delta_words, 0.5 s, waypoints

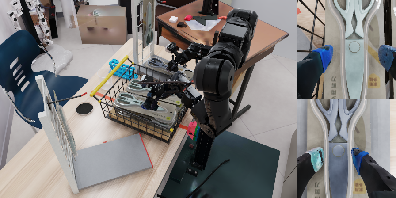R 116 901 1100, -49 80 35, 57 0 82, 38. L -9 821 774, -61 76 23, 35 0 94, 62. Camera 965, 0 72 69, 100 0 0

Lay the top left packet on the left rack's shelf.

R right 0 close 24 L left 2 down 15 tipnear 1 tipright 2 close 48
